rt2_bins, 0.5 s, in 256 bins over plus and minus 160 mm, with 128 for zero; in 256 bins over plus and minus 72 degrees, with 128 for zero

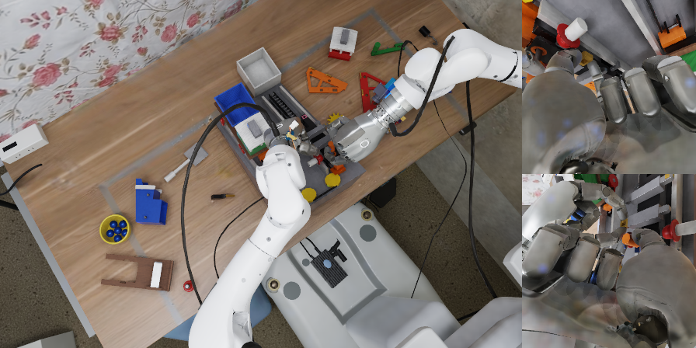R 433 -56 223, 57 21 -80, 19 -97 -12, 10, tips -56 -152 233, -55 -170 234, -29 -143 139, -8 -143 134, 11 -149 126. L 462 -22 188, -41 -24 -88, 91 -5 -41, 12, tips -59 156 217, -60 178 219, -33 153 124, -12 156 120, 8 161 112. Camera 275 271 1205, 20 -14 -97, -58 -81 0

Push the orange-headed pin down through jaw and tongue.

0 125 129 123 129 129 128 255 128 128 128 128 128 128 128 128 128 128 128 128 128 128 128 128 128 128 128 128 128 255 128 128 128 128 128 128 128 128 128 128 128 128 128 128 128
